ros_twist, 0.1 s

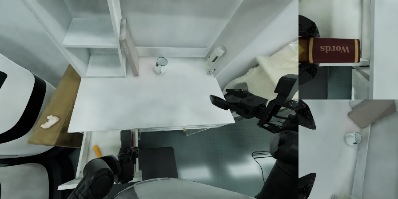R 376 -326 225, 78 24 -58, 29 -96 -1, 92. L 177 95 -81, 29 -1 -96, 0 -100 1, 46. Camera 154 42 621, 44 -11 -89, -8 -99 8

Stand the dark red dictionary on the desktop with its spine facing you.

right_twist: {linear: {x: 0.000, y: 0.000, z: 0.000}, angular: {x: 0.00, y: 0.00, z: 0.00}}
right_gripper: {position: 0.092}
left_twist: {linear: {x: -0.010, y: 0.079, z: 0.137}, angular: {x: -0.21, y: -0.05, z: 0.00}}
left_gripper: {position: 0.000}
